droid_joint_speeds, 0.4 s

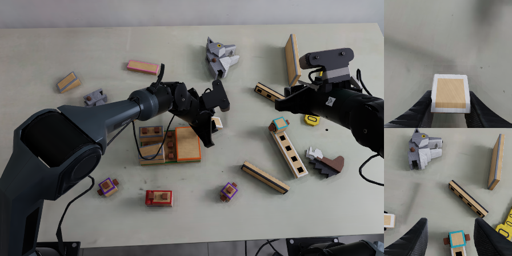R joints 11 69 -47 -1 30 1, 324 -244 232, 69 12 -72, 17 -99 0, 42. L joints -40 129 -86 -35 32 61, 347 -75 38, 14 -48 -87, -97 -25 -1, 31. Camera 4 0 717, 44 -3 -90, -2 -100 2

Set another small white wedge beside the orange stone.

[0.00, 0.00, 0.00, 0.00, 0.00, 0.00, 0.56, 0.00, 0.00, 0.00, 0.00, 0.00, 0.00, 1.00]
